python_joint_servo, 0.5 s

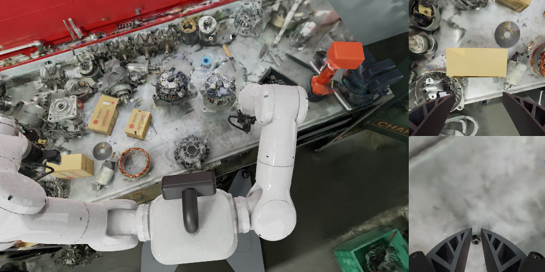R joints 33 -82 -91 -96 5 -24 6, 425 -248 12, 5 -1 -100, 21 98 0, 12. L joints 92 68 -46 -107 -112 42 -41, 236 495 233, 0 0 -100, 3 -100 0, 70. Camera -48 -31 1150, 35 -2 -94, -9 -100 -1
right.servo_j([0.582, -1.427, -1.595, -1.684, 0.089, -0.421, 0.111])
right.gripper.move(0.012)
left.servo_j([1.611, 1.178, -0.808, -1.872, -1.949, 0.735, -0.707])
left.gripper.move(0.070)

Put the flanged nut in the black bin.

right.servo_j([0.655, -1.427, -1.601, -1.721, 0.090, -0.456, 0.120])
right.gripper.move(0.000)
left.gripper.move(0.071)
